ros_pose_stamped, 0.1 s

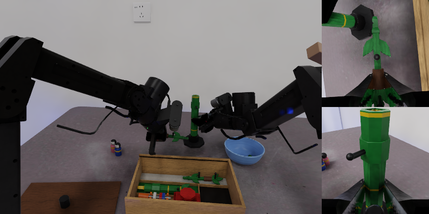R 518 -34 146, 53 81 -26, 84 -55 0, 24. L 418 67 131, 63 -24 -74, -76 2 -65, 13. Camera -195 -17 478, 92 14 -38, 15 -99 0
right_pose: {position: {x: 0.5184, y: -0.0345, z: 0.1457}, orientation: {x: -0.697, y: -0.377, z: -0.536, w: 0.292}}
right_gripper: {position: 0.0239}
left_pose: {position: {x: 0.4175, y: 0.0671, z: 0.1313}, orientation: {x: -0.622, y: 0.695, z: -0.321, w: 0.166}}
left_gripper: {position: 0.0132}

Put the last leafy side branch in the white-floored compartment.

right_pose: {position: {x: 0.5185, y: -0.0345, z: 0.1457}, orientation: {x: -0.697, y: -0.377, z: -0.536, w: 0.292}}
right_gripper: {position: 0.0137}
left_pose: {position: {x: 0.3613, y: 0.0729, z: 0.1126}, orientation: {x: -0.670, y: 0.709, z: -0.205, w: 0.081}}
left_gripper: {position: 0.0000}
